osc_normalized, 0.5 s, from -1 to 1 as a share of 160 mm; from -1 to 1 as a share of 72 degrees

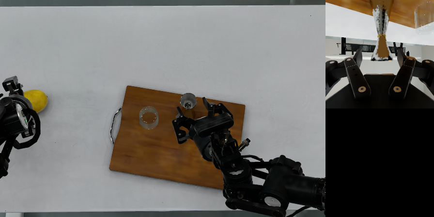R 452 -65 127, 79 30 -53, -35 94 0, 65. L 475 363 81, 46 13 -88, 83 29 48, 86. Camera 87 7 1209, 31 0 -95, 0 -100 0

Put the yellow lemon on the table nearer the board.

[-0.249, -0.311, 0.200, 0.000, -0.007, 0.000, -0.52, 0.110, 0.030, -0.235, -0.002, 0.001, 0.001, -0.90]
